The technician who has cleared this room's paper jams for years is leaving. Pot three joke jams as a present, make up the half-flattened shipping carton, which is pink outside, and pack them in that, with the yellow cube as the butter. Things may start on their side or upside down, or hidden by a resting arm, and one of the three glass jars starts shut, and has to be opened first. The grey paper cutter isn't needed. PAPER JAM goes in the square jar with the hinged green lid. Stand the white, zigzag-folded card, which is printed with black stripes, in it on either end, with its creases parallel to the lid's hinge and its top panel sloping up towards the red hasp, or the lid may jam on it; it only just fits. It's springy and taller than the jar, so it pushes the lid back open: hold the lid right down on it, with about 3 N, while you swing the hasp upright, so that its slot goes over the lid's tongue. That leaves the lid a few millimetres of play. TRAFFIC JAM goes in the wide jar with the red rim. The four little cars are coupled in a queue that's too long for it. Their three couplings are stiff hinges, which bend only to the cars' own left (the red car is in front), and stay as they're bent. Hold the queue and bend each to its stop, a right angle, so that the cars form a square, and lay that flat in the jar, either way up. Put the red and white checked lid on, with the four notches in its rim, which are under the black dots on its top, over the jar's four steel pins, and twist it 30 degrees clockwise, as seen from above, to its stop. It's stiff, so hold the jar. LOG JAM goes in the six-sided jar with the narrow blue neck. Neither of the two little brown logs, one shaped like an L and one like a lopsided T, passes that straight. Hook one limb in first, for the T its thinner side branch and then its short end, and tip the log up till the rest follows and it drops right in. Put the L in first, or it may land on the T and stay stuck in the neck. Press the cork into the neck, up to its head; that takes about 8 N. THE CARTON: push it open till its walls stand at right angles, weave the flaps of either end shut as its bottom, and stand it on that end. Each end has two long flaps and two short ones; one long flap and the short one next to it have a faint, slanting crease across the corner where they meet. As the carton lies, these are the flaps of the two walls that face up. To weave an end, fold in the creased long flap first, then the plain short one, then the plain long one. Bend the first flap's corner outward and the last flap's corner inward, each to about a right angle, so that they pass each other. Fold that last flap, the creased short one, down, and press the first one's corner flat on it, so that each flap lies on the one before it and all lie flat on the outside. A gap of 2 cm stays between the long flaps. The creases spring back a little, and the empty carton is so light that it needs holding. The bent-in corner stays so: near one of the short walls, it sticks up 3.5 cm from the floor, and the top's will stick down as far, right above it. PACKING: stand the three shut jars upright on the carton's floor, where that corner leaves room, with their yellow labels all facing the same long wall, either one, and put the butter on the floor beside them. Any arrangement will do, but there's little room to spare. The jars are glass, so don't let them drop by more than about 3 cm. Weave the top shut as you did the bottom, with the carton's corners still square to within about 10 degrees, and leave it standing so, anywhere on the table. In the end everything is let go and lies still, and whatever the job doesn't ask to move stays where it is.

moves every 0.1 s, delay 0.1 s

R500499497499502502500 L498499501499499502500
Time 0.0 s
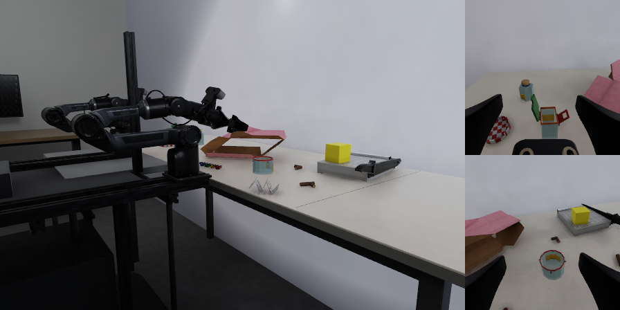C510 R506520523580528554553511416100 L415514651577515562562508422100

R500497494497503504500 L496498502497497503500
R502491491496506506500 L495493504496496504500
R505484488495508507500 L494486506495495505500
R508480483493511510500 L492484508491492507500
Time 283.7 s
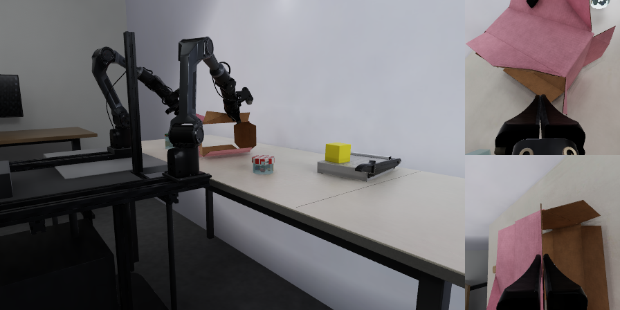C510 R504522618513565575540565436003 L451523636570570485458522412000

R503502508485483489498 L497501492495502501500
R503502507484483487498 L497501492495502501500
R503501507484483486498 L497501492496502501500
R502501506485483485498 L497501492496502501500
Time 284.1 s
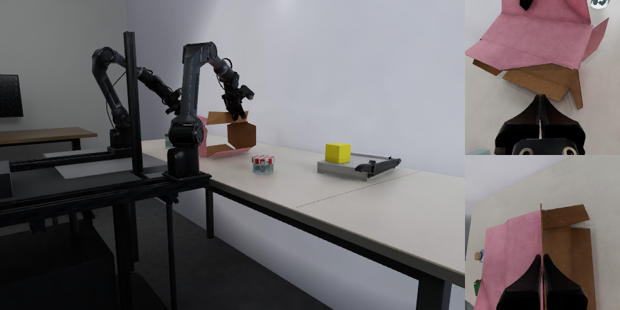C510 R505522622508576565559549436003 L451523636570570484458522412000

R502500506486484485498 L497501493496502501500
R501501503491488489498 L497501494496502501500
R502501502491488488498 L497501494497501501500
R501501503491485487498 L498500495497501500500
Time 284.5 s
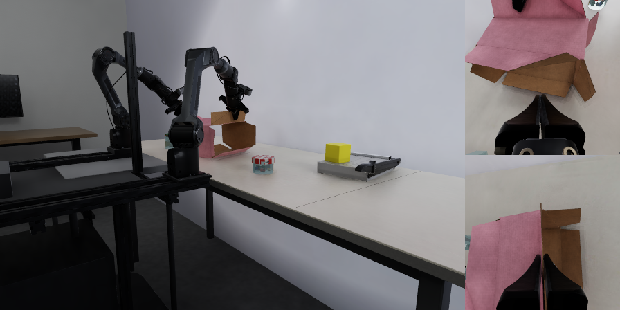C510 R504522624508581557574534441003 L450523635570570483457521412000

R502500502491483485498 L498500495
R502500502491481484498 L498500496
R502500501492481484498 L497501495
R503500501492482485498 L497501495
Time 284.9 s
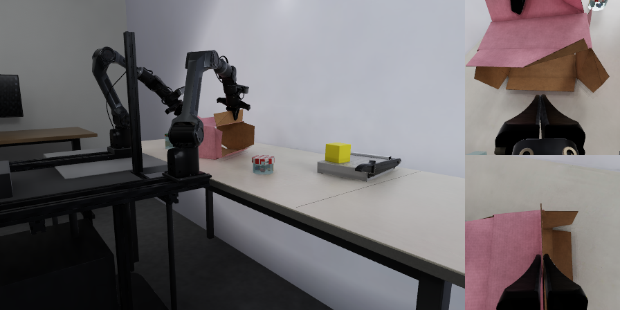C510 R504522625510585552588517455003 L451523635570569483458520412000

R503502501494486488498 L497501495
R503503500495490491498 L497501495
R503502500497494494498 L497501495
R503502499498497497498 L498501495
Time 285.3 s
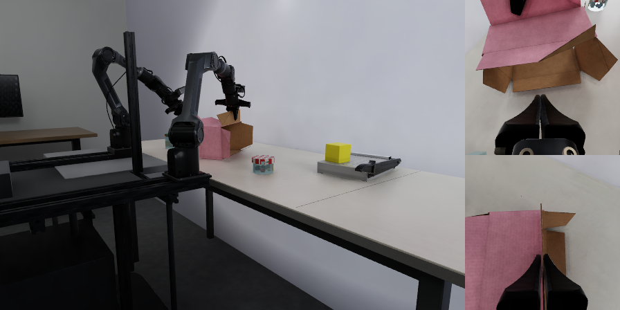C510 R504522626511586549594507466003 L450523635570569482458520412000

R504502499499498498498 L498501496
R503501499 L498502498
R504501499 L498502498
R504501499 L499502498
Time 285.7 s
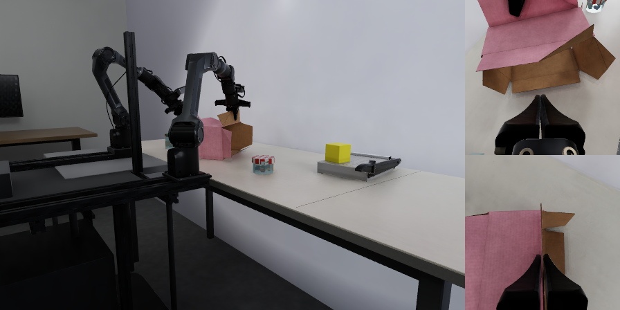C510 R504523626511587549594506467003 L450523635570569481457519412000

R504501499 L498502498
R503501499 L498502498
R503502499 L498502498
R503501499 L498502498
R503501499 L498502498
R503502499 L499501498
R503501499
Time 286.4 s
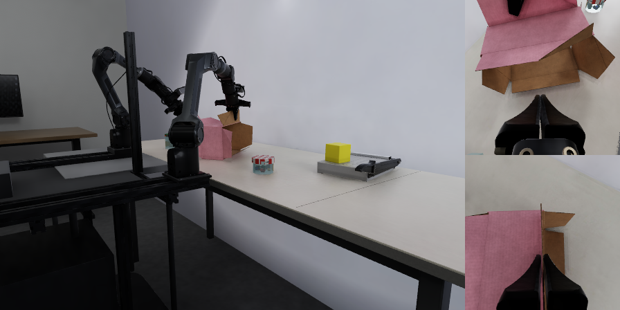C510 R504523626511587549595506468003 L450523634570569481457518412000

R503501499
R503501499
R503501499 L500499493500500502500
R503501499 L500498486499501504500
R503501499 L501497478499500507500
R503501499 L502495475500500507500
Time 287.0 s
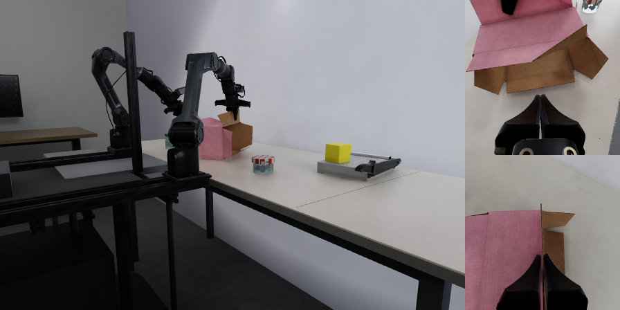C510 R504523626511587549595505468003 L449524629566572477454513412000

R503501499 L504493471501499507500
R502501499 L505492468501498507500
R502501500 L506492466501497506500
L507492465501497504500
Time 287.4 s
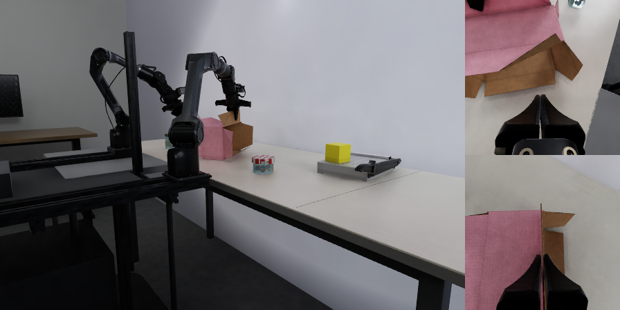C510 R505523625512587548595505468003 L449524616556579475452506412000

L509493464501496503500
L511494463500495502500
L511494476500495500500
L512498476500495499500
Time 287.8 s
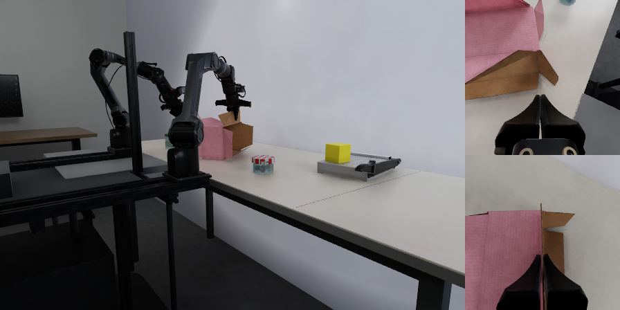C510 R505523625512587548595505468003 L449524604551583476455502411000

L514501470500495500500
L514499474499495499500
L515504474499493499500
L517510471499492500500
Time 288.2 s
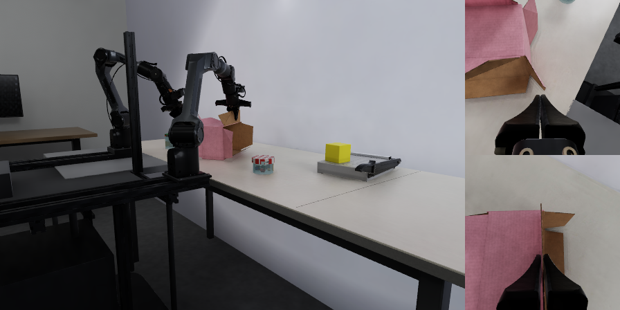C510 R505523625512587548595505468003 L450527596549585478459500409000

L519516474499490501500
L520518481499488501500
L516510494499492499500
L512502503499496497500
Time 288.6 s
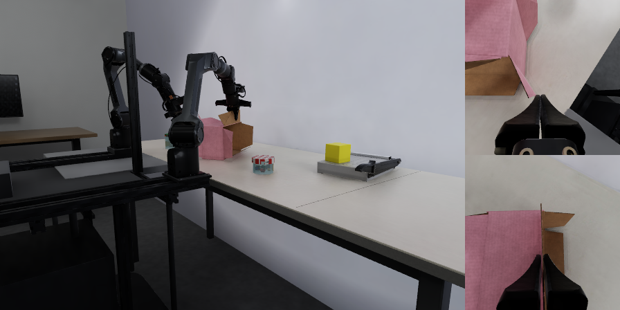C510 R505523625512587548595505468003 L452534591545588485471499404000

L510496505499500495500
L508496505499501496500
L506496504499501496500
L506496504499501496500
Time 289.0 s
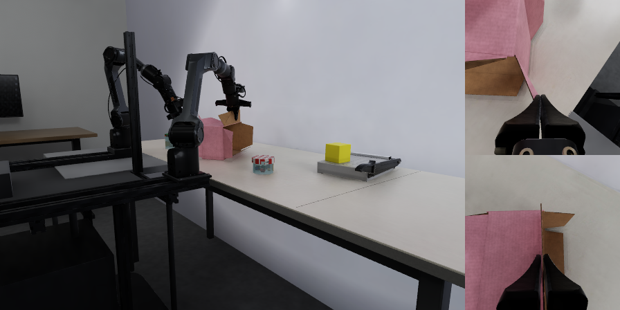C510 R505523626512587548595505468003 L453535592546588485471499404000

L506495505499501496500
L506494505499501496500
L506494505499500495500
L505494505499500495500
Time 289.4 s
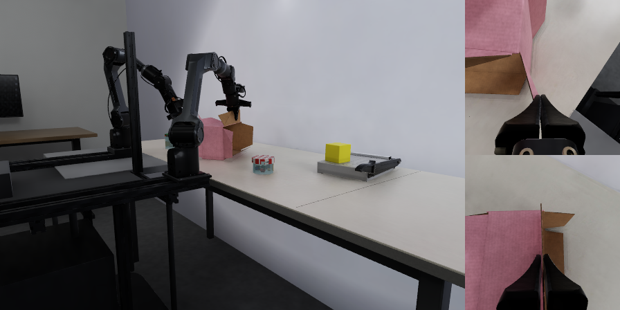C510 R505523626512587548595505468003 L453535594545588485471498404000

L506494506500500496500
L507495506500501496500
L508495506500501496500
L507496505500500496500
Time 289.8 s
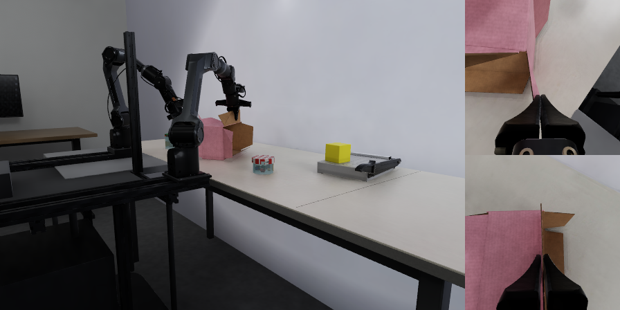C510 R505523626512587548595505468003 L453535596546588485471498404000

L507496505499500496500
L508496506499500496500
L508497506500501496500
L509497506500500496500
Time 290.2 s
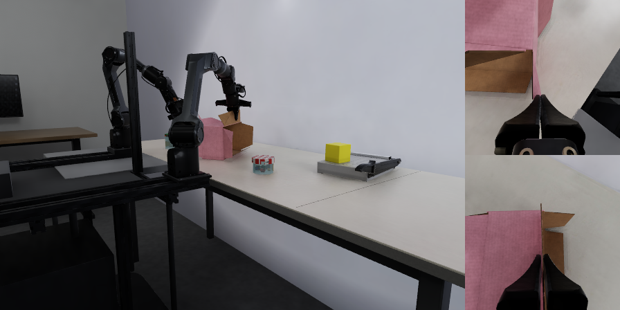C510 R505523626512587548595505468003 L453536598546588484471498404000

L511499507500500496500
L512501508500500496500
L513503507500500496500
L513504505500500496500
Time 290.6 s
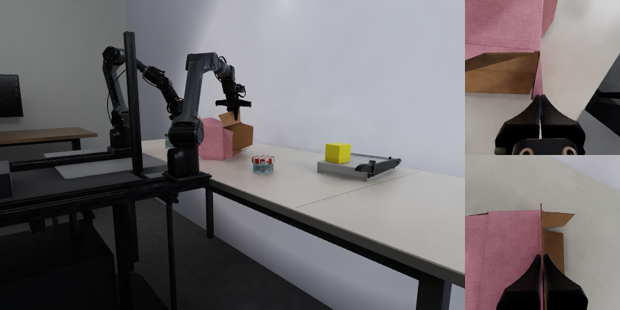C510 R505523626512587548595505468003 L455536600546587484471498404000

L513505504501500497500
L511503503501500497500
L511502502501500497500
L513502501500500496500
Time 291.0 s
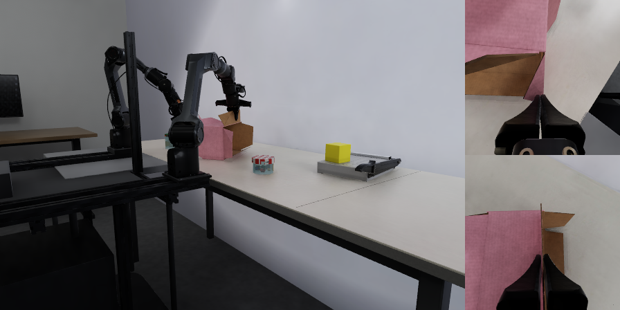C510 R505523626512587548595505468003 L456538601546587484471498404000

L514502501500500496500
L513500501500500496500
L511498501501500496500
L510497501501500496500
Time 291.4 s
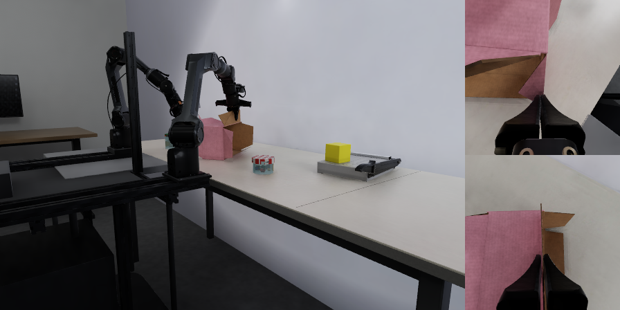C510 R505523626512587548595505468003 L457540601546587483470497405000

L509497501501499497500
L509497501501499497500
L509497501500500496500
L510497501500500496500
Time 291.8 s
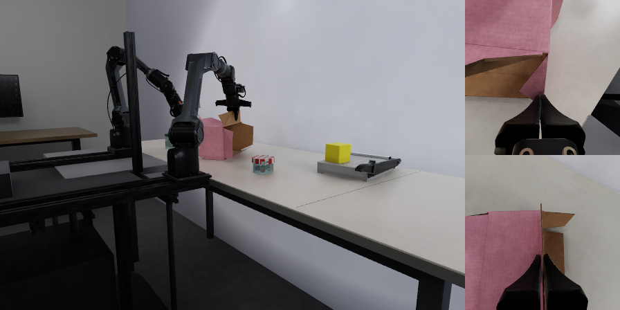C510 R505523626512587548595505468003 L457540601546587484471497404000

L510497501501501496500
L509497501501500497500
L509497501501500497500
L509497501501500496500
L509497501501500496500
L509496501501500496500
L513495502501500495500
L516493502501499494500
L518492502502500493500
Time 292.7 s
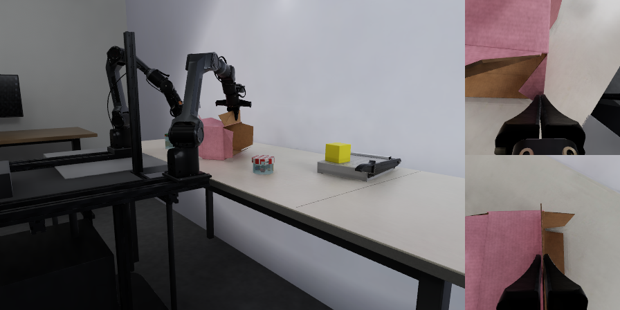C510 R505523626512587548595505468003 L457540601546587483471497404000

L517492502502500493500
L516492502501500493500
L512494501500499495500
L509495500500500496500
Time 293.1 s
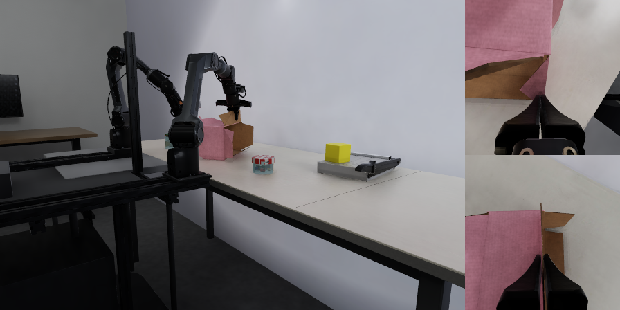C510 R505523626512587548595504468003 L458540601547587484471499404000

L506497499500500497500
L505497499500500498500
L506497499
L506497500
L506497500
L506497500
L506497500
L506497500
L506497500
L506497500
L506497500
L505497500
L505497500
L505497500
L505497500
L499492503
L493487507
L492474510499496499500
L491465512499493500500
L495459512499489501500
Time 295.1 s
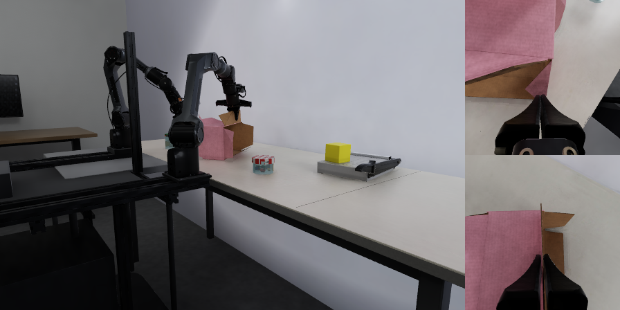C510 R505523626512587548595504468003 L457533603550585485474498403000

L499457512500486501500
L502467510501489501500
L503478508501492501500
L503488503501497501500
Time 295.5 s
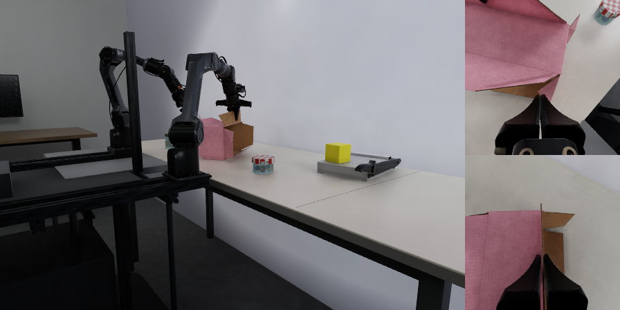C510 R505523626512587548595504468003 L460521607552585492487498401000

L505493501
L507496500
L508497501
L504499501
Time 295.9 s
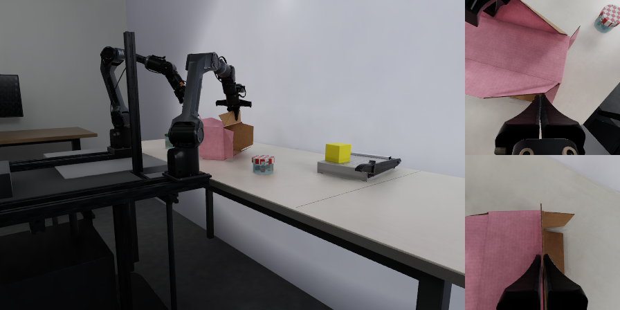C510 R505523626512587548595504468003 L463519607552585492488498401000

L505499501
L506499502
L508499502
L505499502
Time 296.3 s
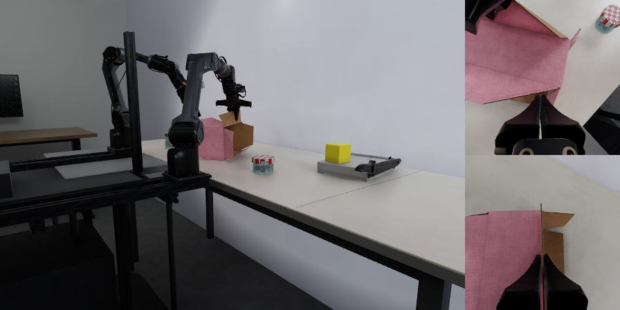C510 R505523626512587548595504468003 L465518607551586492488498401000

L505500502
L506500502
L506500502
L504500501
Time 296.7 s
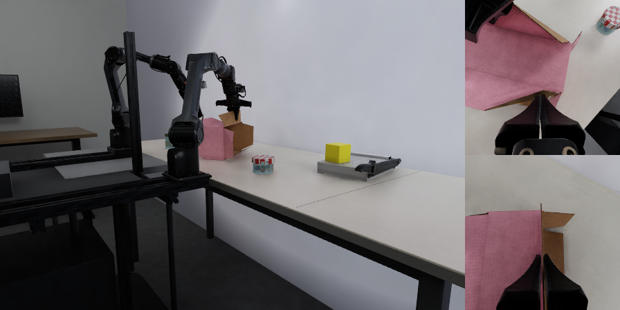C510 R505523626512587548595504468003 L467518607551586493488499401000

L501499501
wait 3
L491496500
L483492499
L484487509498497500500
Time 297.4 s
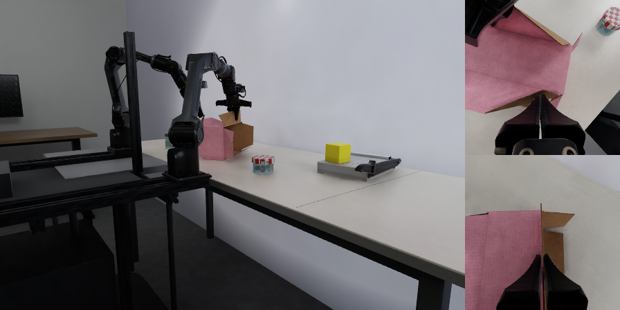C510 R505523626512587548595504468003 L467517607552585493488499401000

L486485520497494500500
L495489531495492501500
L503491536494492501500
L506493531494494501500
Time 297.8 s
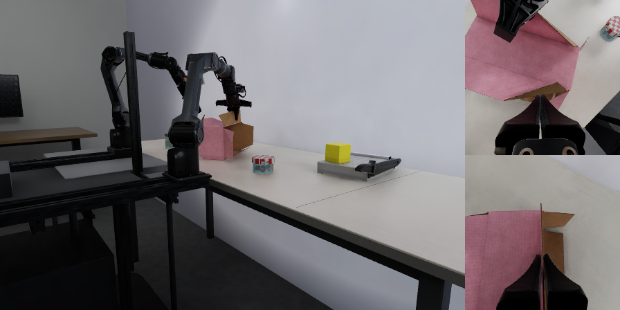C510 R505523626512587548595504468003 L465513616553585493497494400000

L510500530493495502500
L513507531492495504500
L511508526493496504500
L512512524492498504500
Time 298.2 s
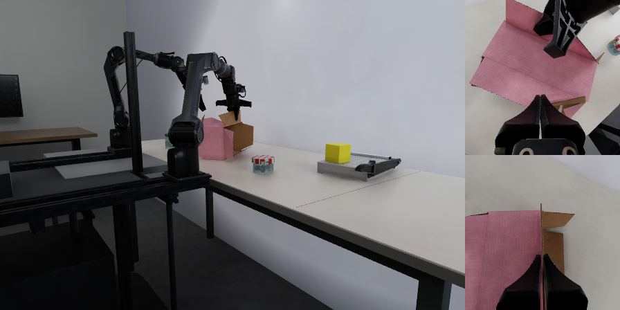C510 R505523626512587548595504468003 L470513628552585491505486401000

L514516524491498504500
L508521519492500504500
L501525513494500503500
L493527506496501502500
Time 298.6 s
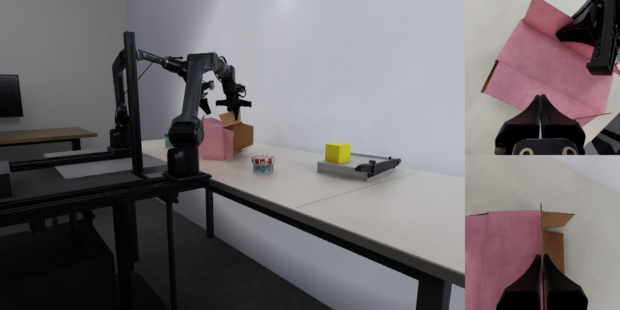C510 R505523626512587548595504468003 L474519635550586485507479403000

L489530503
L492533501
L497534499
L503533497
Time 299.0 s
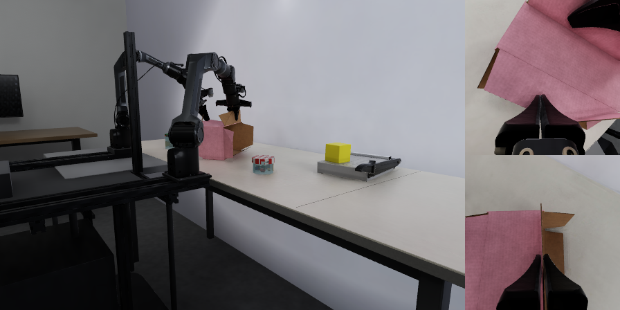C510 R505523626512587548595504468003 L472527636549585483506477403000

L506531495
L506524495
L507518492
L508514491
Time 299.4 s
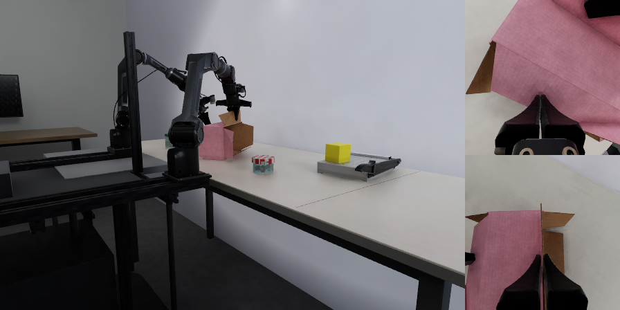C510 R505523626512587548595504468003 L474534636550585483507477403000

L508513491
L508511491
L506508492
L507506491
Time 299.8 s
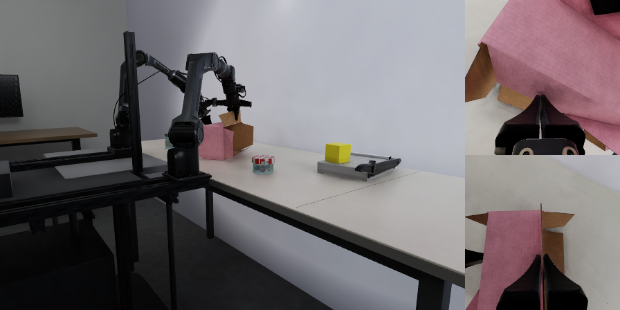C510 R505523626512587548595504468003 L477537635549586484507478403000

L508505491
L509504491
L508503491
L506502492
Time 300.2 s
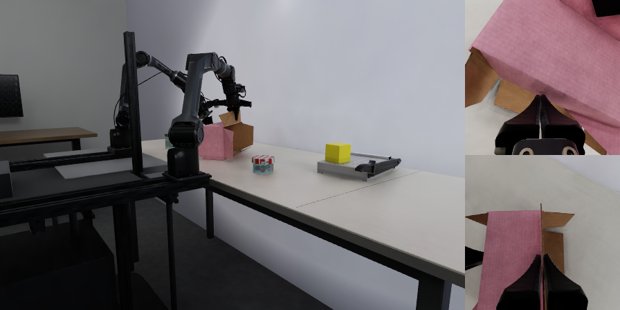C510 R505523626512587548595504468003 L479539634549586483507477403000

L504502493
L503501494
L502501494
L502500494
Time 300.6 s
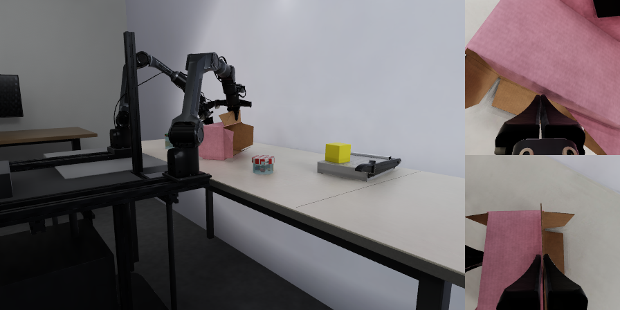C510 R505523626512587548595504468003 L479539634548586483508477403000

L502500494
L502500494
L502500494
L502500494
L502500495
L501500496
hold
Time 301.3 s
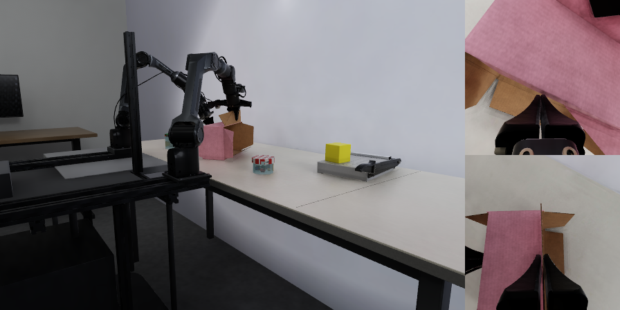C510 R505523625512587548595504468003 L480539633548586483507477403000

hold
hold
L493501502
L486503505
L475505513498499501500
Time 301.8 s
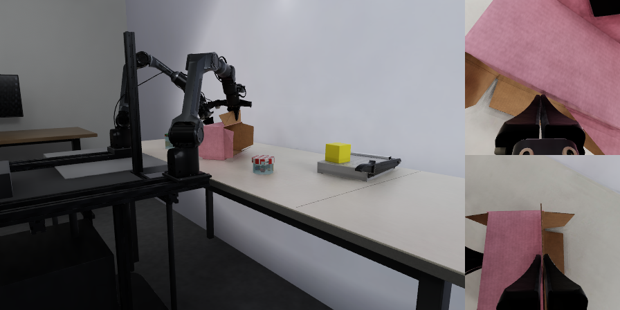C510 R505523625512587548595504468003 L479540633548586483506477403000

L466504521496498502500
L467502523496497502500
L467502525493496503500
L468503528491496503500
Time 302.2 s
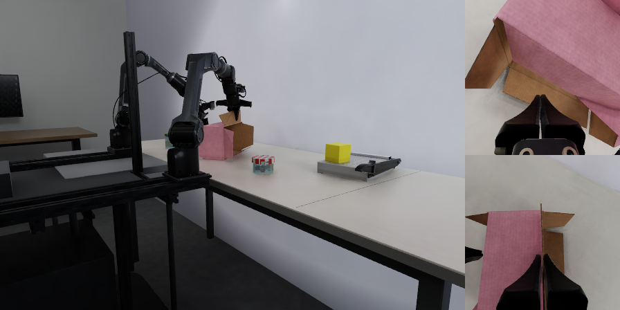C510 R505523625512587548595504468003 L471541640548586482510474404000

L468503530490495502500
L477504534489496500500
L485506536488497499500
L491505528490498499500
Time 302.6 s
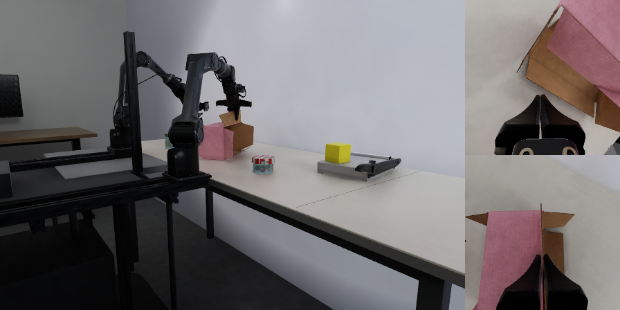C510 R505523625512587548595504468003 L464542652549584477517465408000

L504503526492502496500
L515502526492505493500
L525502520493509491500
L529502514493512490500
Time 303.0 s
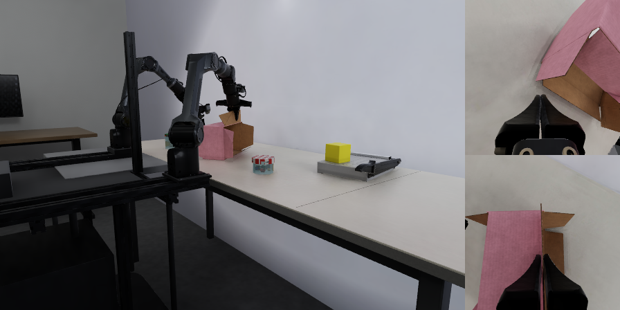C510 R505523625512587548595504468003 L469544661553579470512458410000

L529501503494514490500
L527501494494515490500
L514500484495511493500
L502499476496508496500
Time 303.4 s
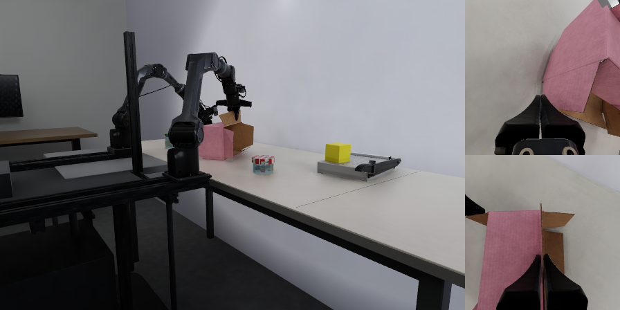C510 R505523625512587548595504468003 L479546662556572460496454411000

L494497471496505498500
L489497468497503499500
L493495468
L497495471
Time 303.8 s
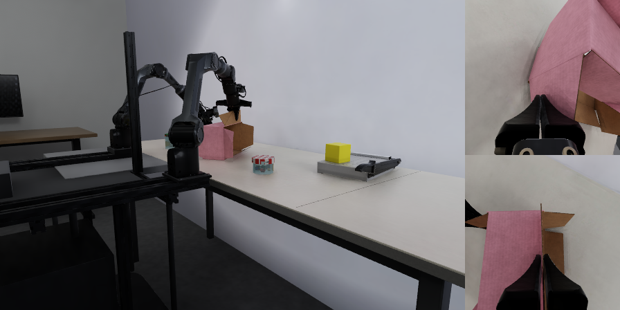C510 R505523625512587548595504468003 L478546653556571457493452412000

L499495477
L502495481
L503495483
L504495484
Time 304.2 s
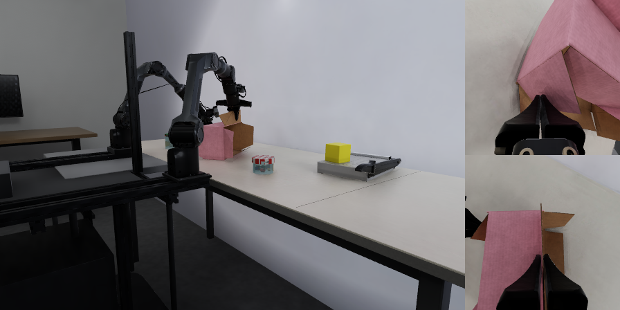C510 R505523625512587548595504468003 L480546648556571457492453412000

L504495486
L502495489
L502495489497500500500
L504495489497500499500
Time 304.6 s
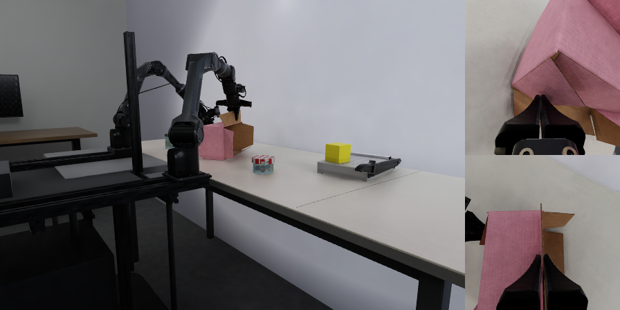C510 R505523625512587548595504468003 L482546646556571458492454412000

L505494488497501499500
L505494488497501499500
L504494490497501499500
L502495492
